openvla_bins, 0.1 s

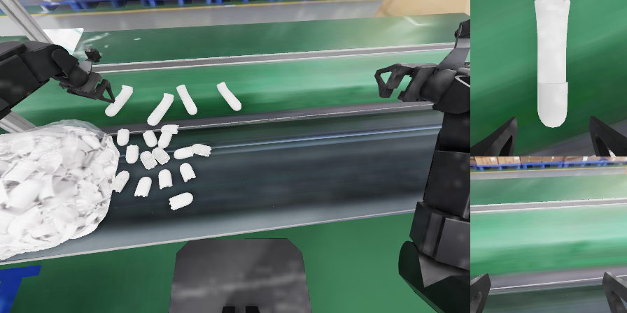R 388 -194 414, -3 -62 79, 100 -3 1, 99. L -442 -196 592, 4 27 96, 97 22 -10, 64. Base. Camera 488, 0 -50 -87

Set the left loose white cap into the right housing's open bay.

128 128 128 128 128 128 253 128 122 117 130 128 128 167 128 128 128
